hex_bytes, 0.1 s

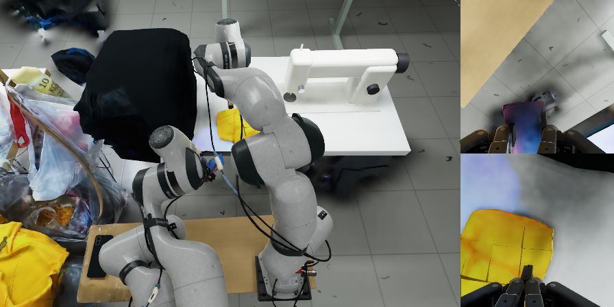R -12 883 714, 2 98 -18, -31 18 93, 1. L -97 890 407, 23 96 15, -72 7 69, 31. Camera 1696, -1 88 48, 100 2 0

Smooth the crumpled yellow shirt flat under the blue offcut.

80080A84780F7FB807FA1800800800800800800FFF
